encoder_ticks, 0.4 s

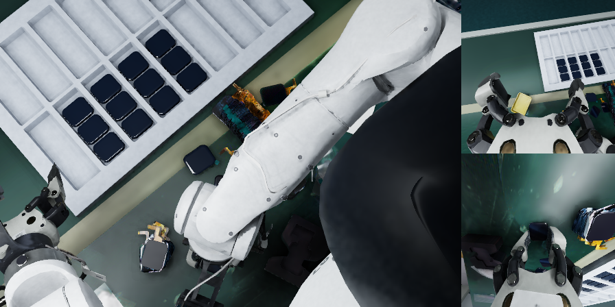R joints -16 -87 -20 -89 -33 -21 62, 229 92 15, -9 15 -98, 88 47 -1, 34. L joints 88 -58 -82 -127 63 17 -56, 458 247 219, 82 -11 -56, -14 -99 -1, 120. Camera 171 104 1068, 16 -14 -98, -65 -76 0
1868,1061,1819,1033,1677,1805,2754,34,3049,1390,1115,598,2764,2245,1409,120

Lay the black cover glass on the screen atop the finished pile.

1926,1002,1875,1094,1754,1719,2794,28,3049,1390,1115,598,2764,2245,1409,120
